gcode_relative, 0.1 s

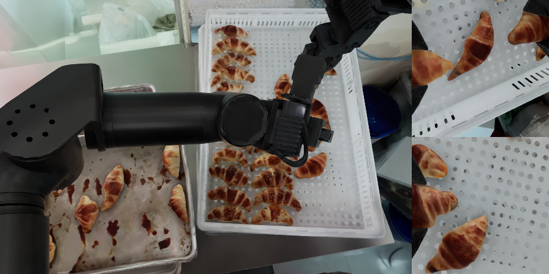R 569 -271 270, 8 1 -100, 11 -99 0, 48. L 400 -239 275, 22 -53 -82, -50 -78 38, 38. Camera 165 36 921, 36 -3 -93, -10 -100 0

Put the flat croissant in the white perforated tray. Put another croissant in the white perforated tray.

T1 G91 G1 X0.1 Y-2.6 Z-7.8 A-0.2 B0.2 C-0.2 S45.4
T2 G91 G1 X-0.7 Y-1.6 Z-8.7 A0.0 B0.0 C0.0 S36.0
